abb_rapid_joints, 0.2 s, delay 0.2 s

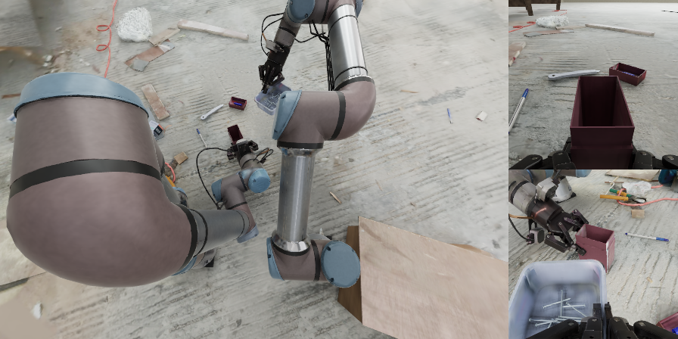R joints 90 -35 31 -49 -68 33, 668 -9 180, -57 36 -74, 62 78 -9, 5. L joints 25 -75 149 -166 -32 93, 460 104 60, 76 35 -54, 41 -91 0, 54. Camera 79 -3 754, 34 4 -94, 5 -100 -2
T_ROB_R: MoveAbsJ [90.1,-34.8,31.3,-48.6,-68.3,33.4], vmax, fine, tool0;
T_ROB_R: g_MoveTo 4.5;
T_ROB_L: MoveAbsJ [25.1,-74.7,149.1,-166.1,-32.2,92.7], vmax, fine, tool0;
T_ROB_L: g_MoveTo 53.6;

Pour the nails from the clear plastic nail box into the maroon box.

T_ROB_R: MoveAbsJ [90.1,-34.5,27.8,-45.5,-68.3,33.4], vmax, fine, tool0;
T_ROB_R: g_MoveTo 0.5;
T_ROB_L: g_MoveTo 13.6;
